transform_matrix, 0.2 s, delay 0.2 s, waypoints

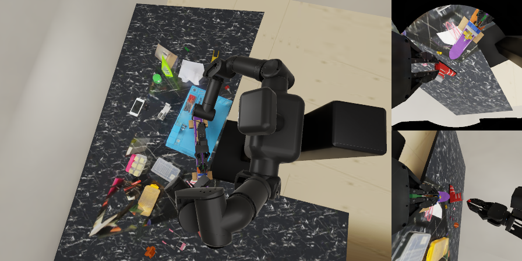R 204 220 127, -26 93 -26, 96 27 0, 8. L 186 407 219, -38 36 -85, -73 45 52, 24. Camera 245 211 1259, 4 -19 -98, -98 -21 0
right matrix: -0.074 0.961 -0.265 0.204 0.246 0.275 0.929 0.220 0.966 0.004 -0.257 0.127; gripper: 0.008
left matrix: -0.568 -0.728 -0.384 0.186 -0.818 0.451 0.356 0.407 -0.086 0.517 -0.852 0.219; gripper: 0.024

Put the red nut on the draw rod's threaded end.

right matrix: -0.066 0.964 -0.256 0.204 0.249 0.265 0.932 0.219 0.966 -0.002 -0.258 0.126; gripper: 0.000
left matrix: -0.328 -0.752 -0.571 0.192 -0.944 0.235 0.233 0.391 -0.041 0.615 -0.787 0.200; gripper: 0.017
